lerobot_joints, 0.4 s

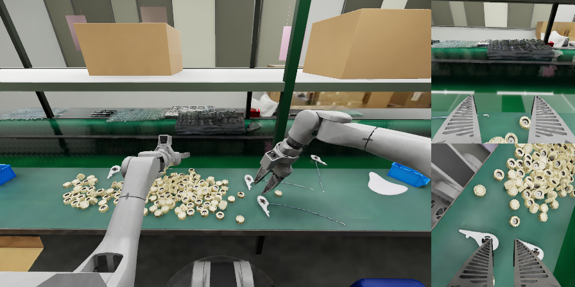R joints -22 -56 -67 -94 -5 -1 72, 325 -164 79, 17 32 -93, 82 47 31, 43. L joints 67 0 0 -101 -1 54 -1, 516 224 125, 90 -2 -43, -1 -100 2, 119. Base. Camera -242 26 576, 89 0 -46, 0 -100 0
{"right_j1.pos": -22.2, "right_j2.pos": -56.2, "right_j3.pos": -66.9, "right_j4.pos": -94.0, "right_j5.pos": -4.7, "right_j6.pos": -1.5, "right_j7.pos": 71.7, "right_grip.pos": 35, "left_j1.pos": 67.3, "left_j2.pos": 0.1, "left_j3.pos": -0.3, "left_j4.pos": -101.2, "left_j5.pos": -1.1, "left_j6.pos": 53.7, "left_j7.pos": -0.7, "left_grip.pos": 99, "forward.pos": 0.0, "left.pos": 0.0, "turn_left.pos": 0.0}

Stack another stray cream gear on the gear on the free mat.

{"right_j1.pos": -22.2, "right_j2.pos": -54.8, "right_j3.pos": -67.2, "right_j4.pos": -90.2, "right_j5.pos": 8.6, "right_j6.pos": -11.3, "right_j7.pos": 69.6, "right_grip.pos": 37, "left_j1.pos": 67.3, "left_j2.pos": 0.1, "left_j3.pos": -0.3, "left_j4.pos": -101.2, "left_j5.pos": -1.1, "left_j6.pos": 53.7, "left_j7.pos": -0.7, "left_grip.pos": 99, "forward.pos": 0.0, "left.pos": 0.0, "turn_left.pos": 0.0}
